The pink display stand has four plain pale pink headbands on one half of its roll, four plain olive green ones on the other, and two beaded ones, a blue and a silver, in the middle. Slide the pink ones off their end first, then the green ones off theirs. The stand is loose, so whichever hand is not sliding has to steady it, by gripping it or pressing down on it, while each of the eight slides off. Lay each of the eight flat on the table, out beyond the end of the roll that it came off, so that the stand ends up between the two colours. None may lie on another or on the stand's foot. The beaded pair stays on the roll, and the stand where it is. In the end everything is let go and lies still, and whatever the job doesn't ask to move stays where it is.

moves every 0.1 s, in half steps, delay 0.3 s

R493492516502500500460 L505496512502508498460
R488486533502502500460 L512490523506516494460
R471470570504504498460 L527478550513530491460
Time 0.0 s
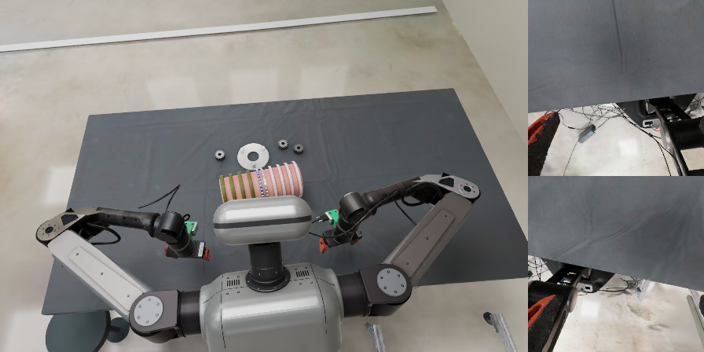C562 R555759320496599486596508527098 L440758312504600493600496492099

R459458597508504499460 L537470569517544487460
R448448617512504499469 L544464583521552485468
R447444619510504499485 L546464585521552483483
R445442620510502497500 L548462588521552483495
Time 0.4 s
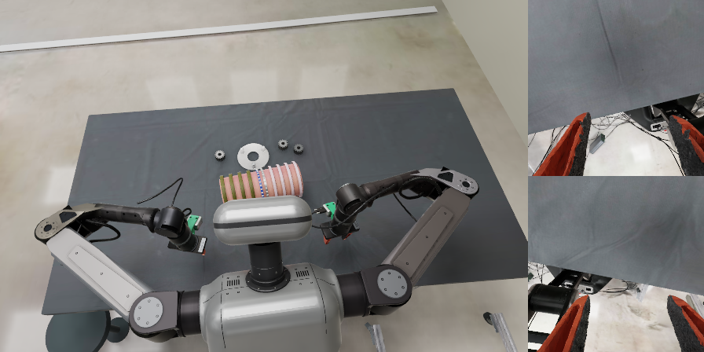C562 R553757325497599486596507526053 L442756317506600497598493480054

R447444619510504497500 L546462585521552483500
R448458613510502499500 L546464585521552483500
R450470609508502499500 L546466585519552483500
R453492601506504496500 L546478583517544485500
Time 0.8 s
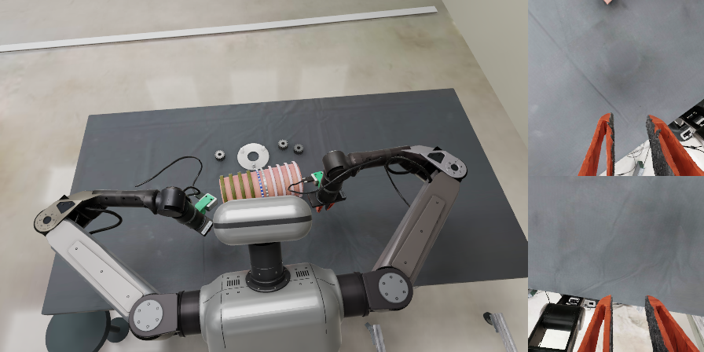C562 R543746350498600493597504524023 L452748337520598508577489438022

R453506595504504498500 L546488583515538487500
R454514587502502498500 L548500580513534491500
R456520583 L548510580511528491500
R466516560502500498500 L549514574509526491500
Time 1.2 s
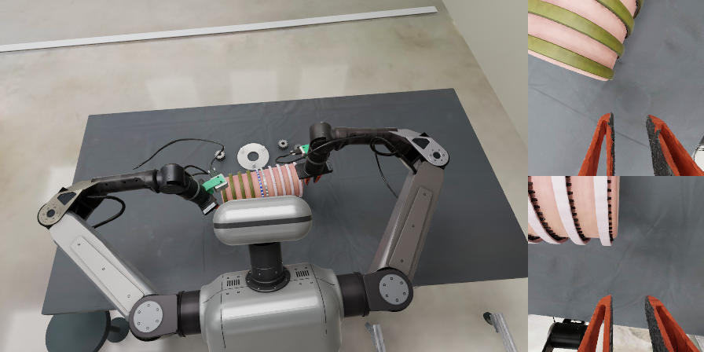C562 R536741370499600498597502522023 L459742353533594512552493415022

R473514538 L545514569507524492500
R487508517 L537510549504518494500
R495506508 L528508532502512496500
R500504502 L515504513500508498500
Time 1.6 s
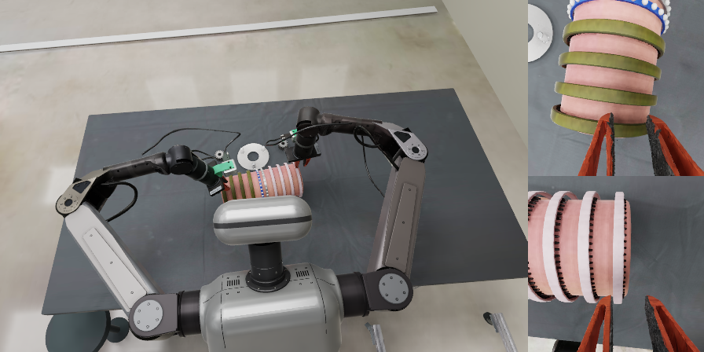C562 R528742387499600501598501522023 L468743371542590512529499404022

R502504502 L510502503
R500504502 L506500496
R500504502 L506500496
R500504500 L506500498
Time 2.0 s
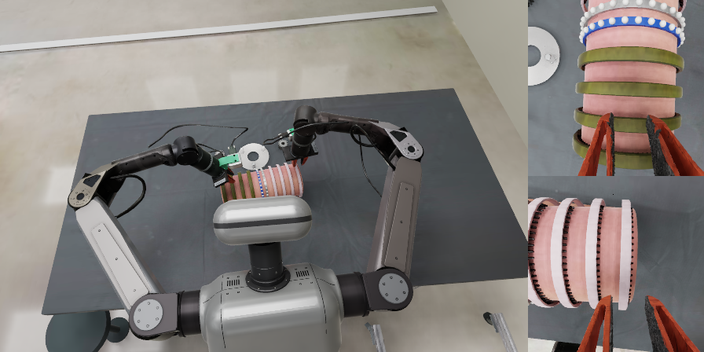C562 R526743388499600501597501523023 L472744378545589510522500402022

L506500496
L504500498
hold
hold
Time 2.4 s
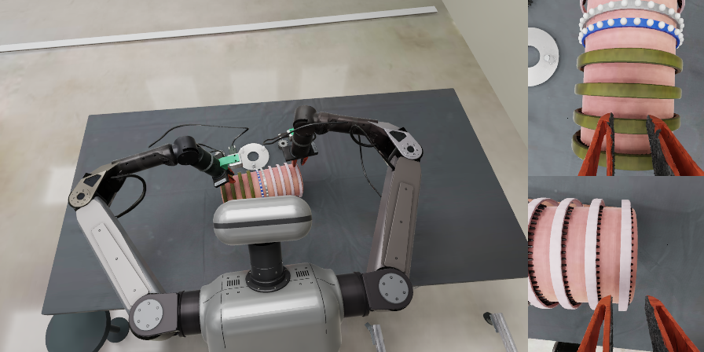C562 R526743388499600501597500522023 L472744377545589510522500402022

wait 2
R500522500500502500500 L508510501
R498544498 L514520503
R498548494 L510526503
R498538494 L504524504
R498524496 L498526504
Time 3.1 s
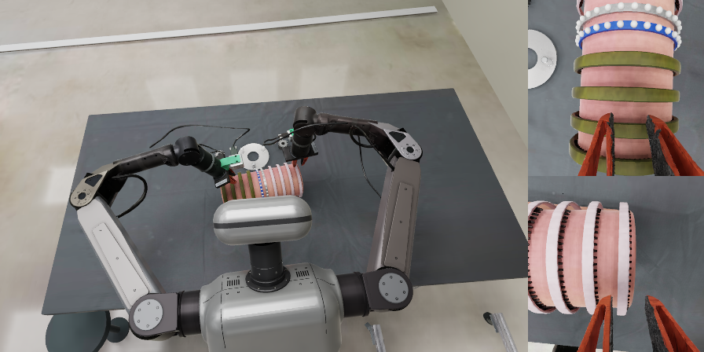C562 R527744389500600501598500522022 L473745377545589509521500402022

R498518498 L498526504
R498510498 L498522504
R498504498 L498514504
L500506504
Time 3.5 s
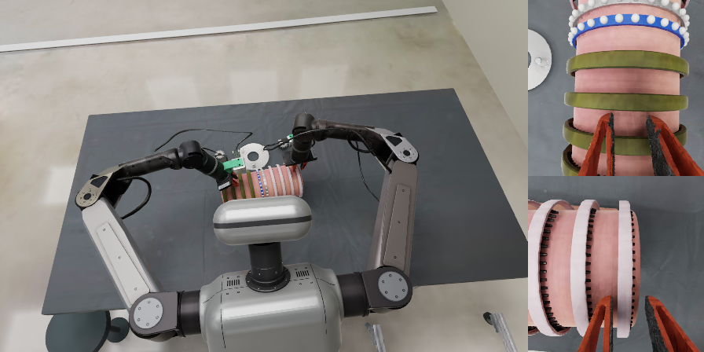C562 R527752388500600501598500521022 L474751377546589509520499402022

L498506502
L498506502
L498506502
L498506502
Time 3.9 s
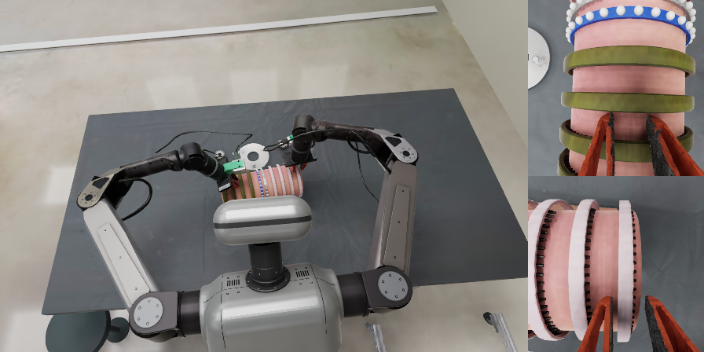C562 R527753388500600501598500521022 L474753377546588509521499402022

L498506502
L498504502
L498504502
L498504502
L498504502
L498504502
R500502500 L498506502
L498506502
L498506502
R500504500 L498506502
L498506502
L498506502
R500504500 L498506502
R500504500 L498506502
R500504500 L498506502
R500504500 L498506502
R500504500 L498506502
R500506500 L498506502
R500506500 L498506502
R500506500500502500478 L498506502
R500506500500502500478 L498506502
R500506496498500500491 L498508502
R498506496498500500493 L498508502
R498506496498500500493 L498508502
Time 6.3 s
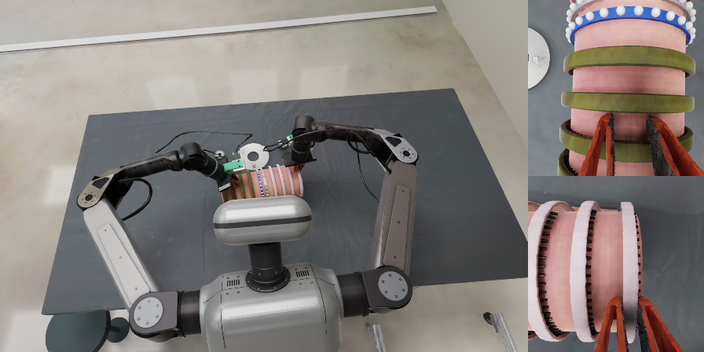C562 R527753389500600501598499521009 L474753377546588509521499402022

R498506496498500500493 L498506502
R498504496 L498506502
R500502496 L498506502
R514498499 L498508500
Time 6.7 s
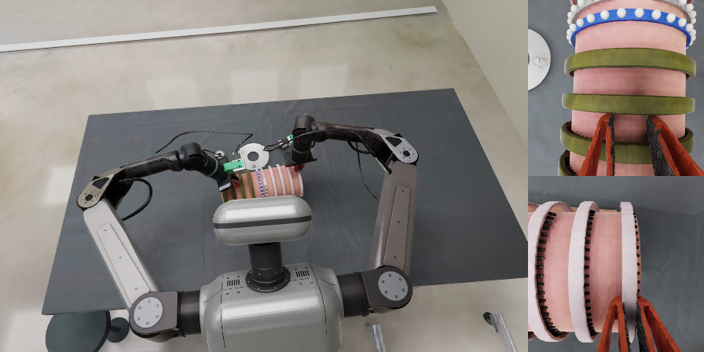C562 R527753389500600501598499521008 L475753378546588509521500402022

R528492502498500502493 L498508502
R557492510497500512493 L498508502
R587490518495502520493 L498508500
R609508512494516532493 L498508500
R610524504493524544493 L498508502
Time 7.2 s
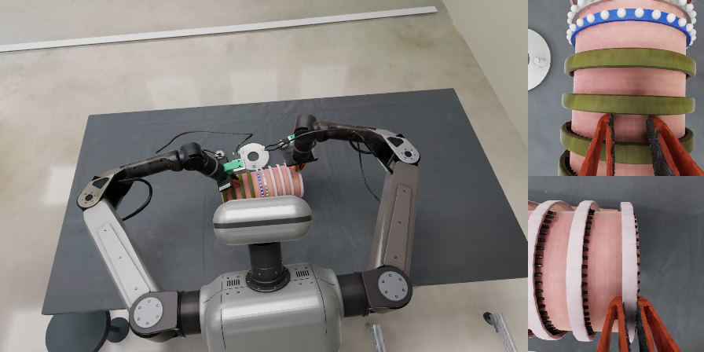C562 R528753389497600501597503523008 L475753378546588509521500402022

R612556480492534550493 L498508502
R609580464494544552493 L498508500
R606592451494538552493 L498508502
R604594451494532554493 L498508502
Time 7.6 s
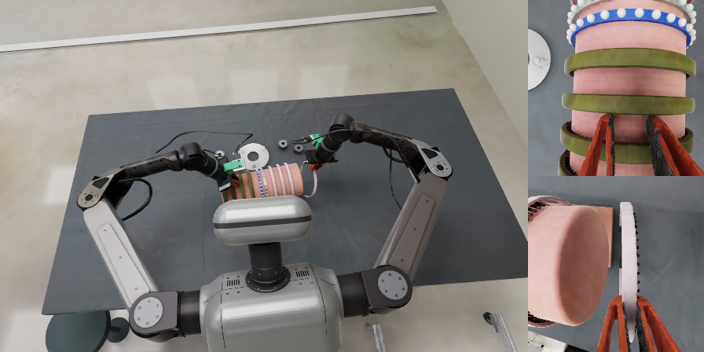C562 R543756390471596498594529516008 L475753378546588509521500402022

R597588463494522558493 L498508502
R594584477496514560493 L498508500
R579586490496512550493 L498508500
R563590490493510542493 L498508502
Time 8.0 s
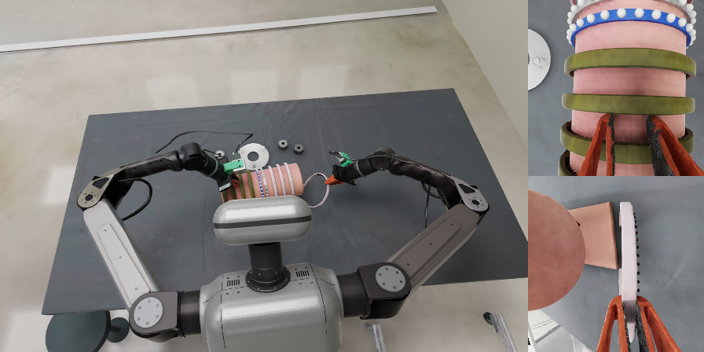C562 R557771382434575505575566501008 L475753378546588509521500402022

R535582488494504526493 L498508502
R515580493495502512493 L498508502
R504560494 L498508502
R498544496 L498508500
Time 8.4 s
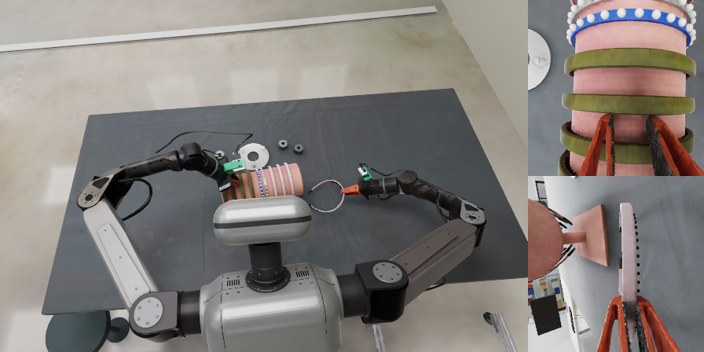C562 R572786381413547510547588498008 L475753378546588509521500402022

R494520500 L498508502
R494508502 L498508502
R494502502 L498508500
R496500502 L498508500
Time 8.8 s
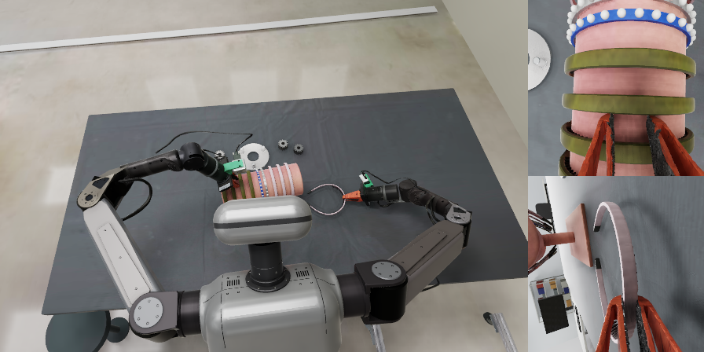C562 R574796380411544510544590496009 L475753378546588509521500402022

R496500502 L498508502
R496500502 L498510502
L498508502
L498508500
L498510500
L498510502
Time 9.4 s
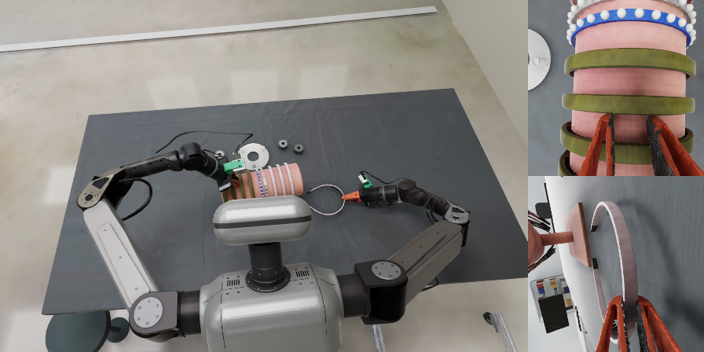C562 R574796380411544509544590496009 L475753378546588510521500402022

L498510500
R504498502500500500514 L498510500
R508496501500500500514 L498508502
R520482501500500502511 L498510502
R530470500 L498510500
R520442503500500496500 L498510500
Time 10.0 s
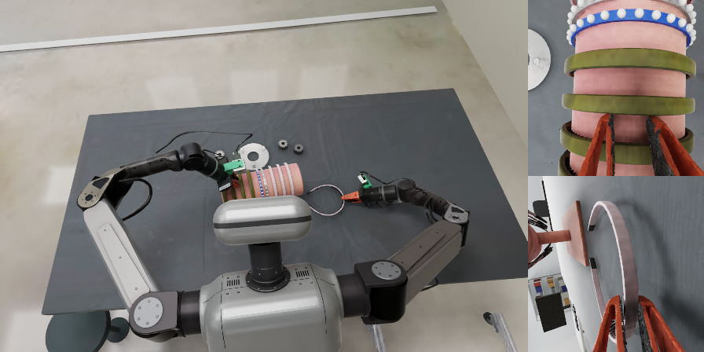C562 R574797380411545509545589497015 L475753378546588510521500402022

R511418509501500490500 L498510502
R476392520506496478500 L498508502
R452386531507494462500 L498508500
R423374537511486455500 L498510502
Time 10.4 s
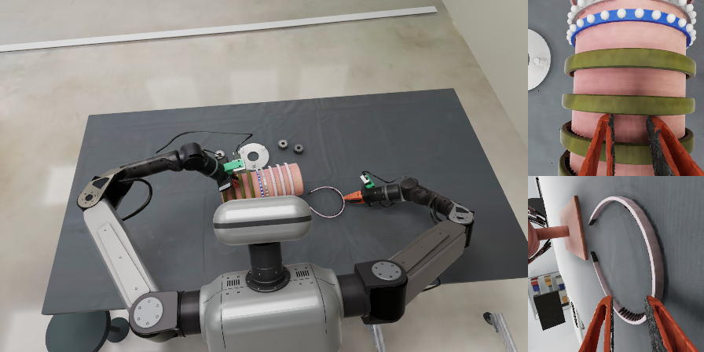C562 R576793378413548506548588496022 L475753378546588510521500402022

R409372542514482449500 L498510502
R397370539512478447500 L498510500
R387372538512478447500 L498510500
R381376536510476449500 L498508502
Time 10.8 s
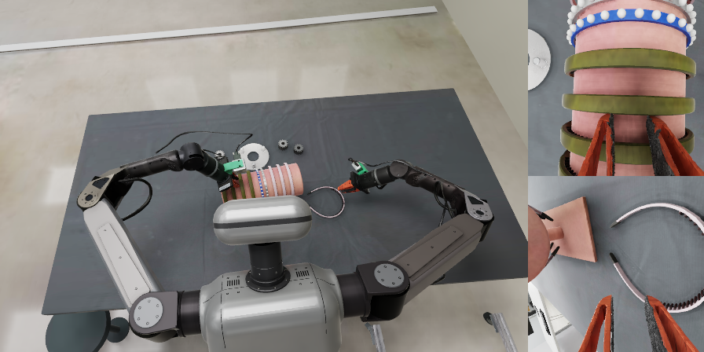C562 R567777382432573503573568497022 L475753378546588510521500402022

R377382531508476446500 L498508502
R374408519507478452500 L498510502
R369432507507480460500 L498510500
R378466489502484468500 L498510500
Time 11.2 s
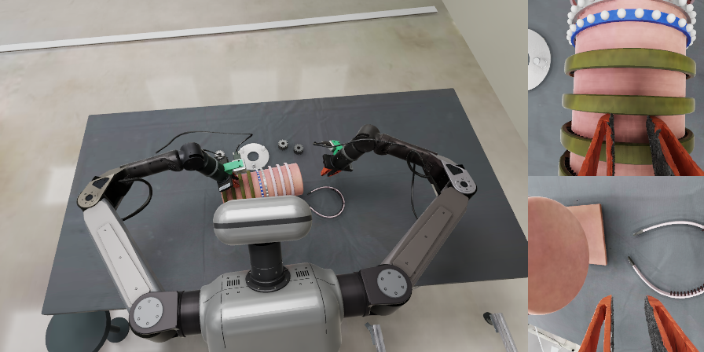C562 R550757387466594499594534507022 L475753378546588510521500402022

R387490480500486474500 L498510500
R415498478499490482500 L498510502
R441500480499492488500 L498508502
R475500488498496494500 L498508500
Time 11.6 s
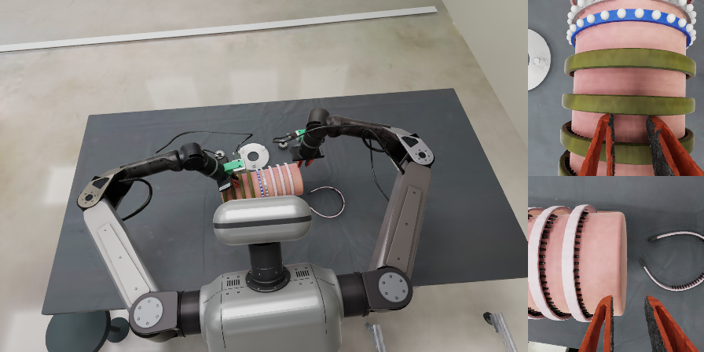C562 R528747389492600501598508517022 L475753378546588510521500402022

R496498494 L498510502
R506496496 L498510502
R508496499 L498510500
R508496499 L498508500
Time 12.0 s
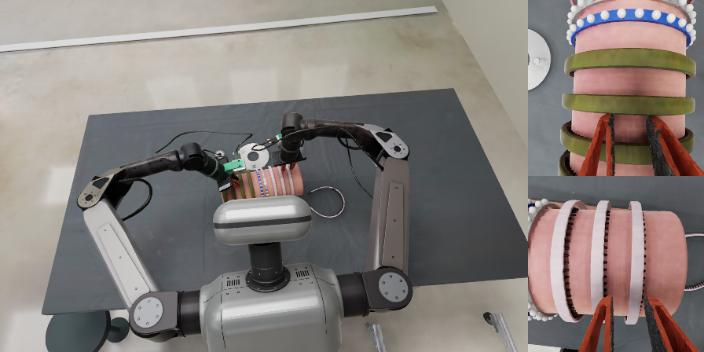C562 R517748386498600502597501523022 L475753378546588510521500402022

R508496499 L498510500
R506496498 L498510502
R506498498 L498508502
R504498500 L498508502
L498510500
L498510500
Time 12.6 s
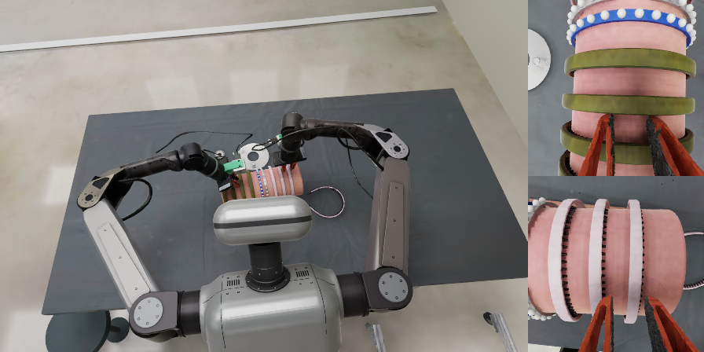C562 R518748386499600501598501522022 L475753378546588510521500402022

L498510502
R504506500 L498508502
R508512501 L498508500
R506520500 L498510500
R504528500 L498510502
R500526498 L498510502
R498522496 L498508500
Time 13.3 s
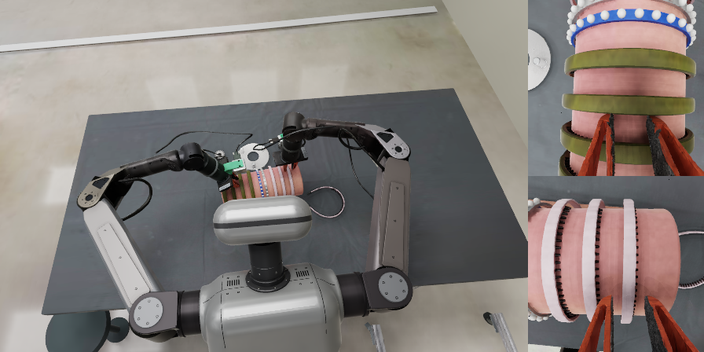C562 R519748387499600501598500521022 L475753378546588510521500402022

R498512498 L498510500
R498506498 L498510502
L498510502
L498510500
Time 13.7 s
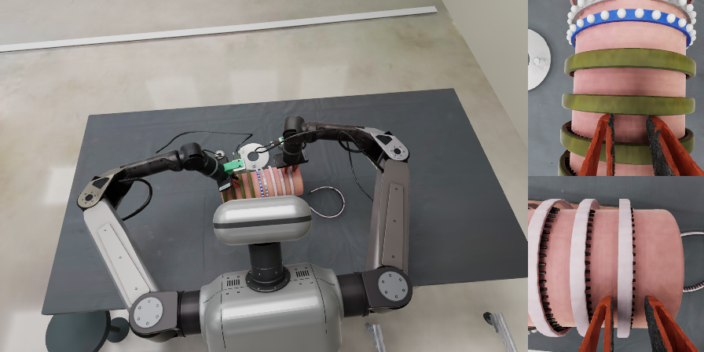C562 R520752387500600501598500521022 L475753378546588510521500402022

L498508500
L498510500
L498510500
L498508502
L498508502
R500502500500500500478 L498510500
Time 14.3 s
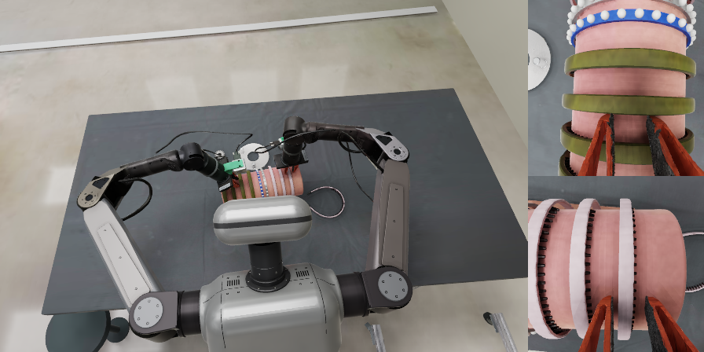C562 R520753387500600501598500521022 L475753378546588510521500402022

R500502500500500500478 L498510500
R500502500498500500491 L498508502
R500502500498500500493 L498508502
R508500501500500500493 L498508500
R518498503500500500493 L498510500
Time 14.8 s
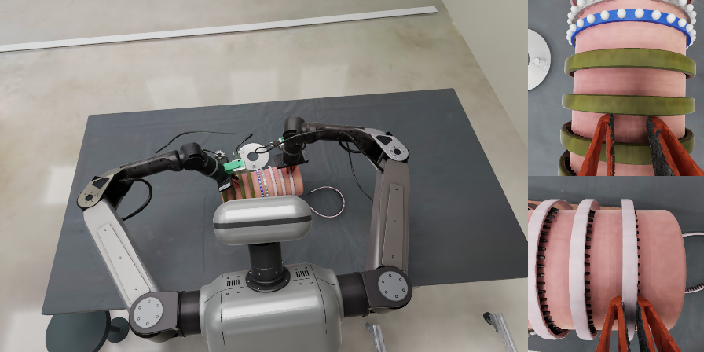C562 R520753387500600501598500521008 L475753378546588510521500402022

R547494509 L498510502
R571492515 L498508502
R593494521497504508493 L498508502
R601494521495504518493 L498510502
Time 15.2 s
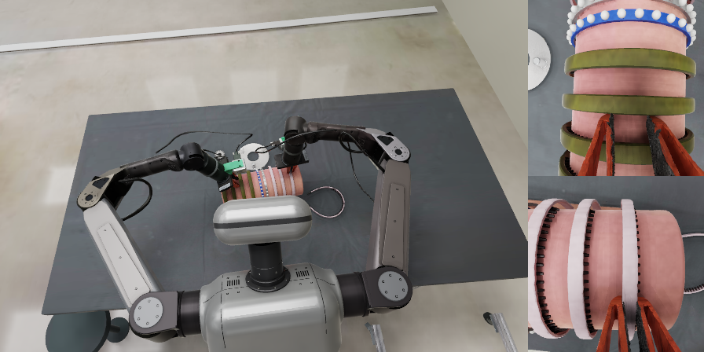C562 R520753387499600501598501522008 L475753378546588510521500402022

R608498504494508532493 L498510500
R609500484493512540493 L498508500
R616510448489514545493 L498510502
R620518424488516549493 L498510500
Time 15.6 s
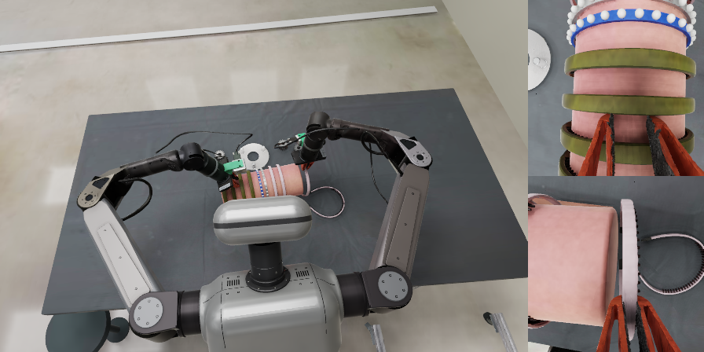C562 R535752389489599498596511524008 L475753378546588510521500402022

R619530406488516551493 L498508500
R617540402488518551493 L498510502
R610554397486518549493 L498510502
R602566395485518547493 L498510500
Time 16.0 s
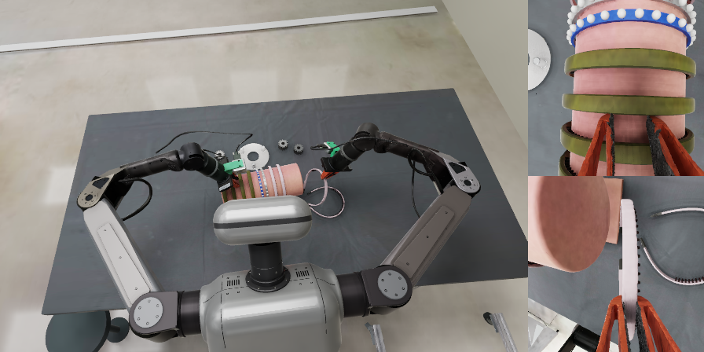C562 R551753378455589493587545521008 L475753378546588510521500402022

R588580396485516543493 L498510500
R579590401483516537493 L498508502
R564600416484514529493 L498508502
R549606429486510523493 L498510500
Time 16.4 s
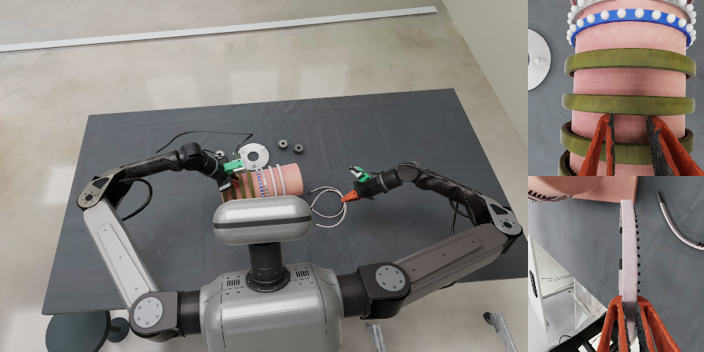C562 R567762359425565491564576515008 L475753378546588510521500402022

R533604452489506513493 L498510500
R520600467489502507493 L498508502
R509582483494500506493 L498510500
R505572492 L498510500
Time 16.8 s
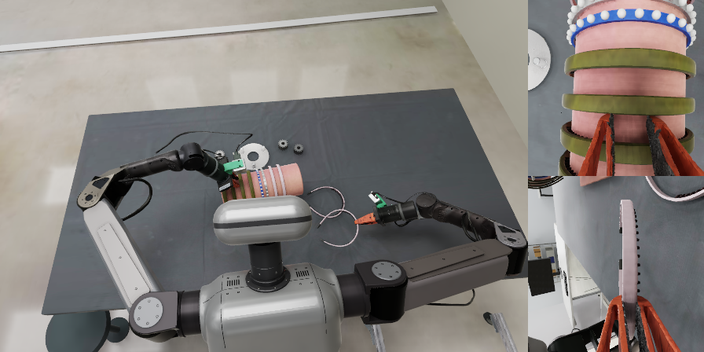C562 R578777347413549495548587509008 L475753378546588510521500402022

R504560496 L498508502
R500544496 L498508502
R500524498 L498510500
R500514500 L498510500
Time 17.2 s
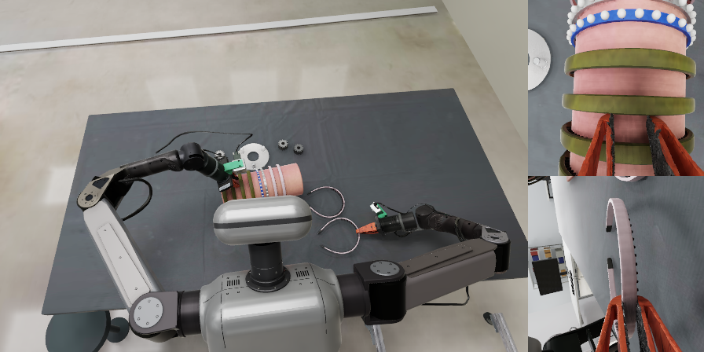C562 R582792343410544494544590504009 L475753378546588510521500402022

R502510500 L498510500
R502510500 L498510502
R502508502 L498508502
R502508502 L498510500
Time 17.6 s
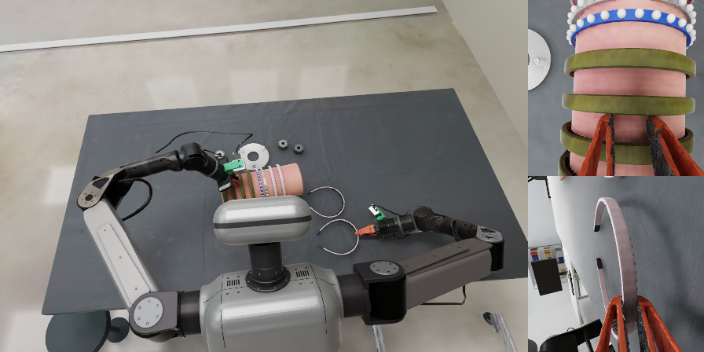C562 R582795343410544494544590504009 L475753378546588510521500402022

R502506502 L498510500
R500504500 L498510500
R500504500 L498510502
L498508500
L498508500
R504500502500500500514 L498510502
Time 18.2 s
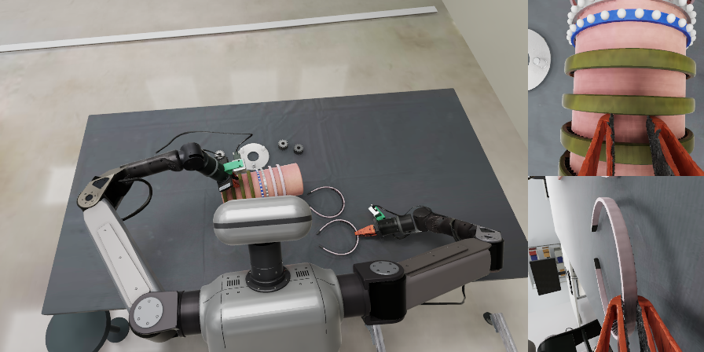C562 R582796343411544494544590504009 L475753378546588510521500402022

R510498503500500500514 L498510500
R518482501498500502510 L498508500
R524466502 L498508502
R515442509500500498500 L498510500
R509420521500502494500 L498508502
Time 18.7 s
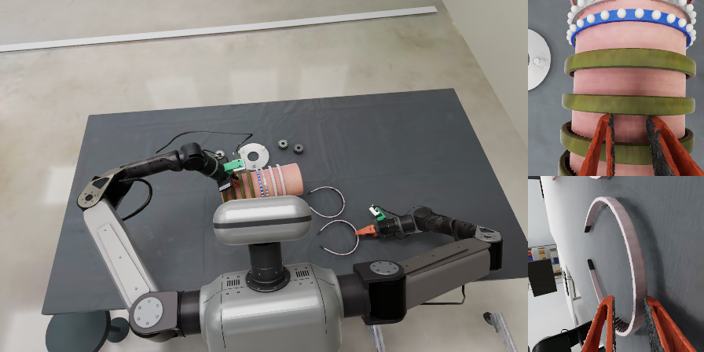C562 R583798343411546494546589505020 L475753378546588510521500402022

R473402542505498484500 L498508500
R449404565508496472500 L498510500
R422396583514494467500 L498510500
R409398592515492463500 L498508500
